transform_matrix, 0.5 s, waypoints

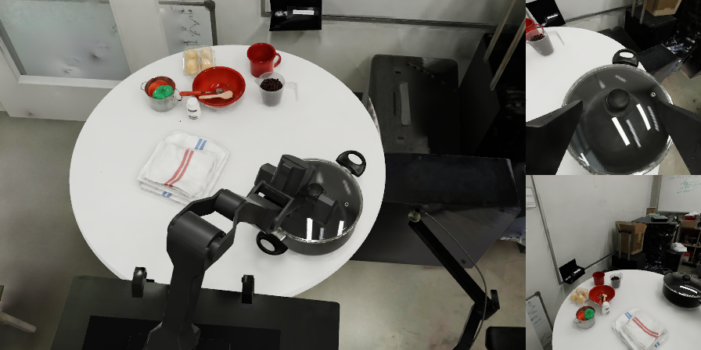R 435 -221 228, 69 -35 -64, -44 -90 1, 80. Camera -208 -197 1266, 54 6 -84, 12 -99 0
matrix: 0.575 -0.443 0.688 0.435 -0.277 -0.896 -0.346 -0.221 0.770 0.008 -0.638 0.228; gripper: 0.080

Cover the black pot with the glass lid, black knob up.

matrix: 0.575 -0.443 0.688 0.433 -0.277 -0.896 -0.346 -0.220 0.770 0.008 -0.638 0.230
